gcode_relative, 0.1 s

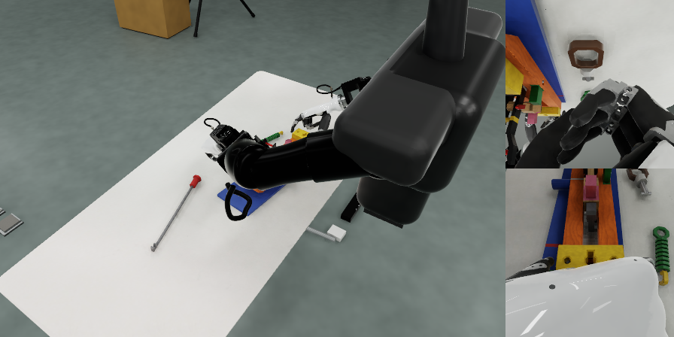R 364 -205 41, 6 76 -65, 100 -8 0, 87, tips -34 88 226, -23 191 198, -40 120 158, -60 125 150, -80 130 142. L 496 18 80, -3 -78 -62, 100 -3 0, 32, tips 36 121 223, 31 169 207, 41 123 159, 61 128 151, 82 134 144. Camera -118 796 841, 43 -62 -65, -82 -57 0

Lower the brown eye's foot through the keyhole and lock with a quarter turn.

T1 G91 G1 X0.0 Y0.0 Z0.0 A0.0 B0.0 C0.0 S93.4
T2 G91 G1 X0.1 Y-0.1 Z-11.0 A6.4 B-1.4 C-1.4 S37.3
